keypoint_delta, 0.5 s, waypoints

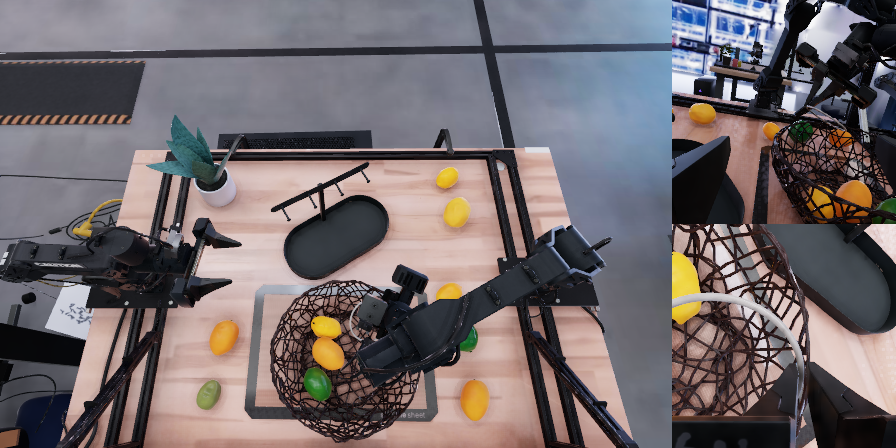R 88 745 166, -26 82 51, 41 -38 83, 4. L -209 706 236, 100 -5 -6, -7 -19 -98, 80. Camera 919, 0 91 41, 100 0 0

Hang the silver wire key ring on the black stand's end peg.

R575527655456395583462394566 L500500500
